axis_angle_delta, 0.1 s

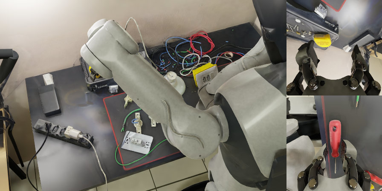R 153 110 27, -9 20 -98, 100 3 -9, 33. L 488 393 169, 21 14 -97, -56 83 0, 84. Camera -300 470 1119, 54 -18 -82, -32 -95 0

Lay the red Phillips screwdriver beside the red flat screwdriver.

right position: 1.4 -1.1 1.7; rotation: -0.52 -0.34 0.78 5.1; gripper: 3.4
left position: 0.0 0.0 0.0; rotation: 0.24 0.46 0.86 0.1; gripper: 8.5
